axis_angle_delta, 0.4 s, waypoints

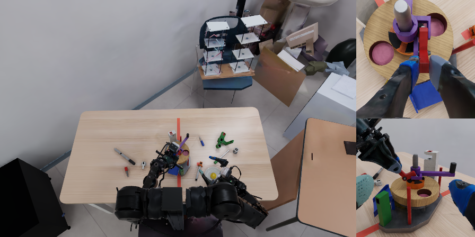R 226 -141 180, 60 78 16, 79 -61 0, 84. L 293 8 136, 54 -40 -74, -59 -81 1, 9. Camera -131 -18 1224, 52 1 -86, -2 -100 -2

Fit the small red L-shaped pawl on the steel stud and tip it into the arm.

right position: 0.0 0.1 0.1; rotation: 0.82 -0.56 -0.14 0.3; gripper: 8.3
left position: 0.3 -0.5 0.4; rotation: 0.65 0.75 -0.05 10.1; gripper: 0.0
